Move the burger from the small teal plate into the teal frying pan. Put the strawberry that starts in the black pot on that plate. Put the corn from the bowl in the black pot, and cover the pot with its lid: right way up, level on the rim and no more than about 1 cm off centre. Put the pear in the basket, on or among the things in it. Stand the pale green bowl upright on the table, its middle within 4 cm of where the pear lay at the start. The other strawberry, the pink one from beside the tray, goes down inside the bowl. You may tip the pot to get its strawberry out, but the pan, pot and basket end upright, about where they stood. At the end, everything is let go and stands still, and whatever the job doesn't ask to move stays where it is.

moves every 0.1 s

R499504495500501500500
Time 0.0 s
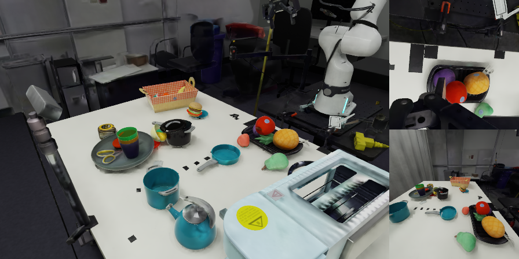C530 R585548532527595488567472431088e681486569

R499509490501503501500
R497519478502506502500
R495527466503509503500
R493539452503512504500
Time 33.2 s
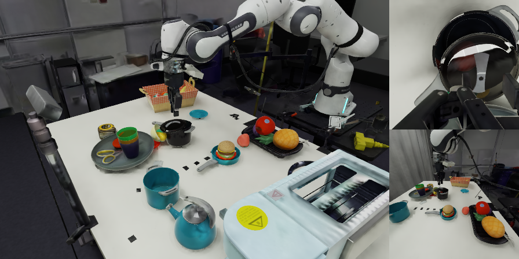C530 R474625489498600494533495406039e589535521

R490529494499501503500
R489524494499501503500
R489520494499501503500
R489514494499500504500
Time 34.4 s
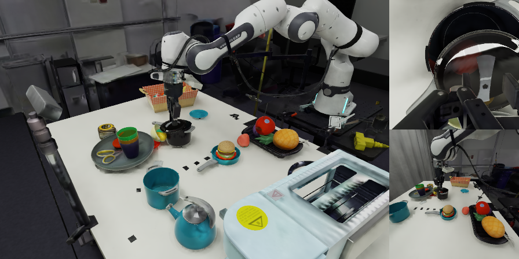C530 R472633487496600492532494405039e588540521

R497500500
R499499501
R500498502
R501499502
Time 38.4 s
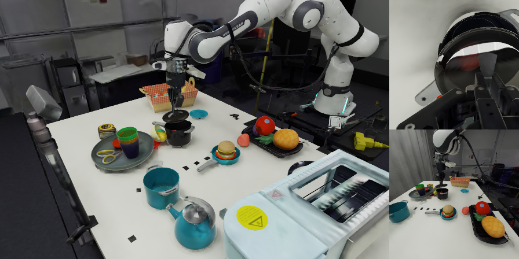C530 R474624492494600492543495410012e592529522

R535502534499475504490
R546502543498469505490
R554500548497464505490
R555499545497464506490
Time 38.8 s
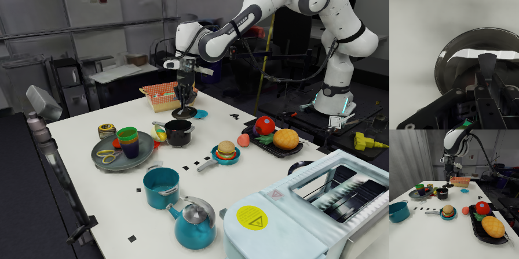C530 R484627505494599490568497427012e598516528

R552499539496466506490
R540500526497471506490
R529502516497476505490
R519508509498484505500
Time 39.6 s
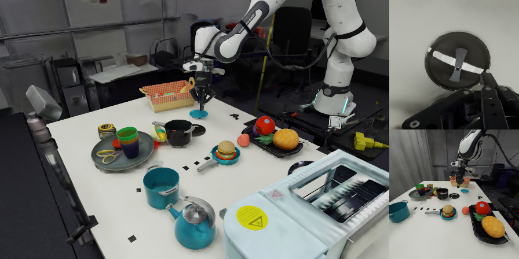C530 R502633518495599485589498454000e605505536

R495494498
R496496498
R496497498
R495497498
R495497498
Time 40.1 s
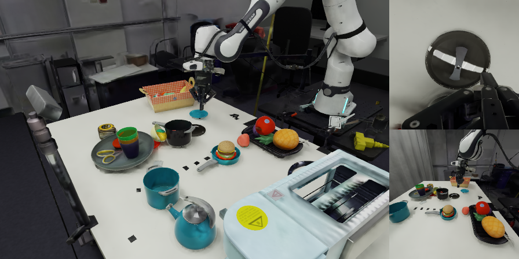C530 R502632517494599485589498454000e605505536

R495497499
R495498500
R496499501
R497500502
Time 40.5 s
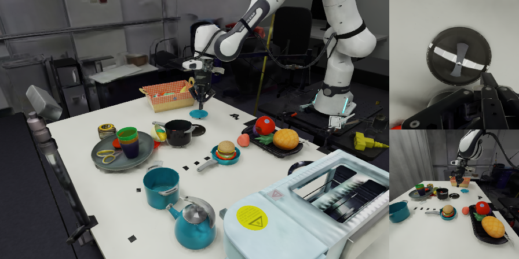C530 R501631517494599485589499454000e605505536

R498501501
hold
R500502500
R500502500
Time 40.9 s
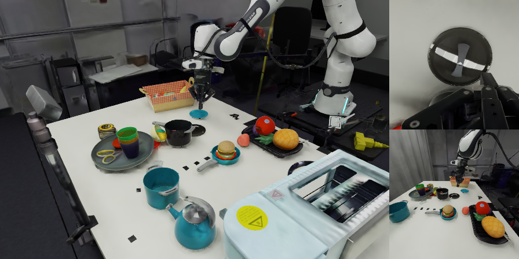C530 R501631517494599485589499454000e605505536

R500502500
R499502500
R499502500
R494498497500500500522
R490495493500500500522
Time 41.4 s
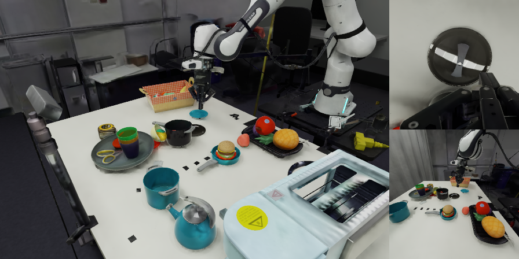C530 R500631517494599485589498454008e605505536

R478487485500500500518
R469481478500500500510
R463481473
R460483471
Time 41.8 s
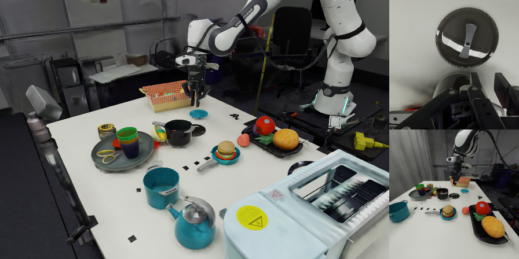C530 R493625512494599485589498454022e603507535

R465491474502498503500
R470496479503496506500
R472500480506491512500
R471499479508488518500
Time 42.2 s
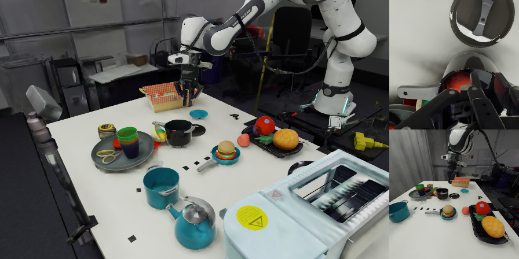C530 R485622506489599487591504458022e600511532

R463498473510483526500
R458498468512480530500
R459499468512478530500
R460500469512479529500
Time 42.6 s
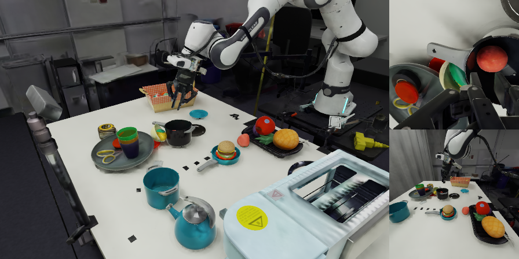C530 R472621496465593493591533475022e599514527

R466501476511481526500
R471501482510483523500
R479500488508486519500
R484499492507488516500
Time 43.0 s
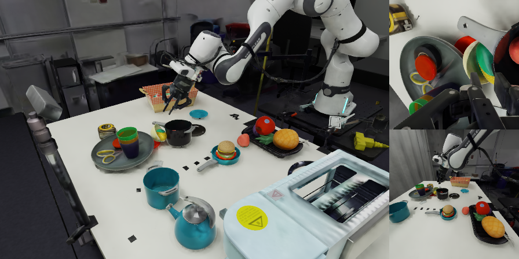C530 R464622490447585494585552492022e597519522

R483503492505491512500
R481508491504494508500
R480512491503496506500
R478514492502496505500
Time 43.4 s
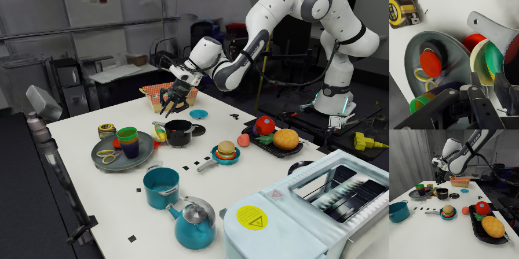C530 R461625489444582494583556496022e595523520

R483509493502497505500
R487504495502497504500
R490499497502497504500
R492496497501497504500
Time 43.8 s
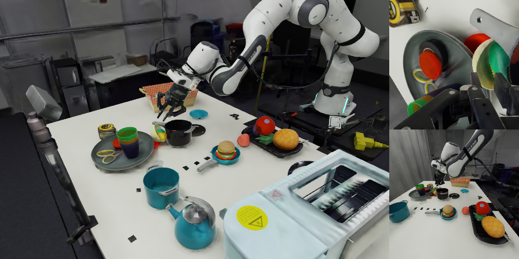C530 R459628488443582494582557497022e593527519

R494495498501497504500
R495496498501498503500
R496497499501498503500
R498498499
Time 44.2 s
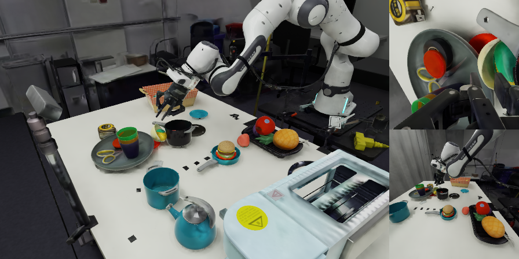C530 R457627488441581494581559499022e593528519

R499500498
R500500498
hold
hold
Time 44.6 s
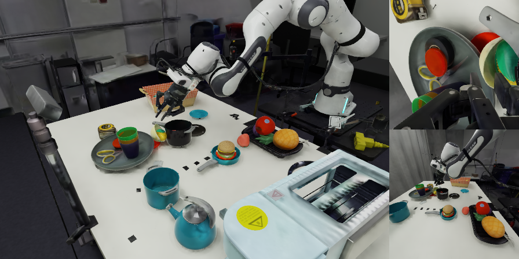C530 R457627487440580494580560500022e593528519

hold
hold
hold
hold
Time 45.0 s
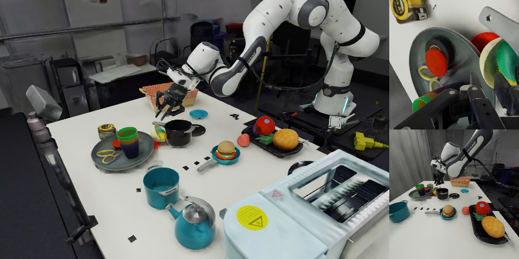C530 R457627488440580494580560499022e593528519

hold
R498507501
R495514502
R491519502
R488523502500500499500
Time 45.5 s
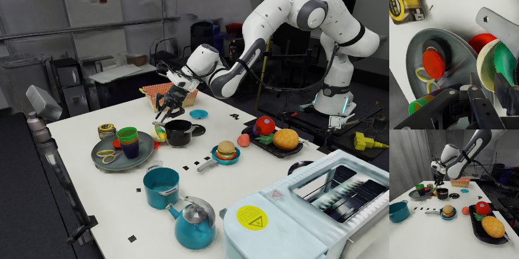C530 R457630488441580494581559500022e592530518

R485522501
R484520501
R484518500
R485517500
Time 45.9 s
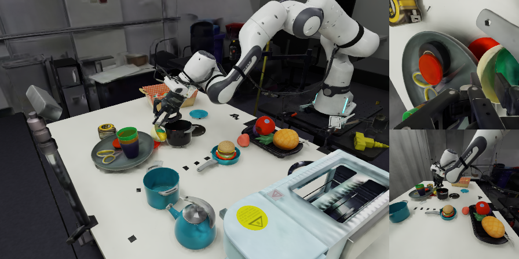C530 R453635488440580494580560500022e590536518

R488512500
R492508500
R495504500
R498502500
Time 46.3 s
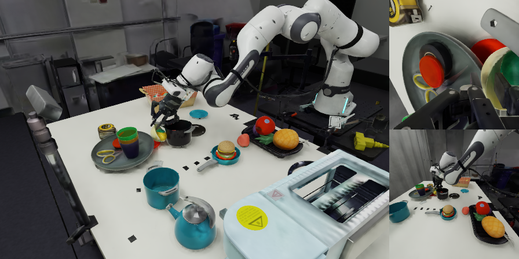C530 R451637488439579494579561500022e589540518

R499502501
R500503501
R500503502
R500502502
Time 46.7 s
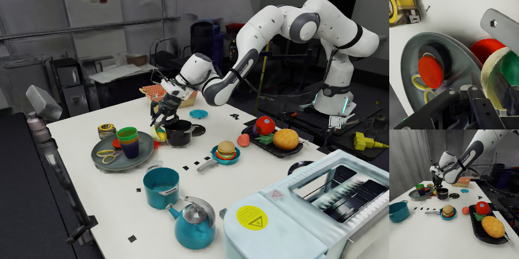C530 R451638488441580494581559499022e588540519

hold
hold
hold
hold
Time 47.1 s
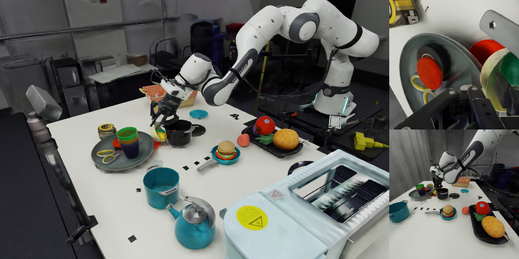C530 R451638488441581493581559499022e588541520

hold
hold
hold
R500500500501500500478
R500500500501500500478
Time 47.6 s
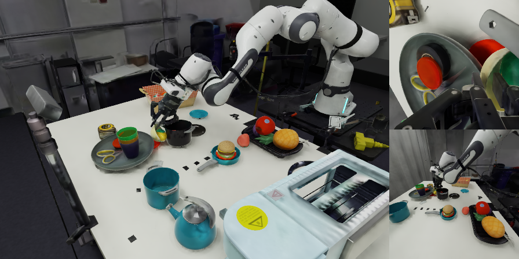C530 R451638488441581493581559499014e588541520

R500500500501500500481
R500499500501500500491
R500499500501500501495
R500499500500499501495
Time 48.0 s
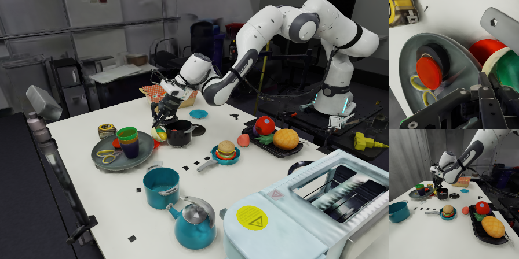C530 R451638488442581493581558499005e588541519

R500499500500500501495
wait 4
R498496498500500499495
R497493495500500497495
R495490493500500496495
R495489491500500494495
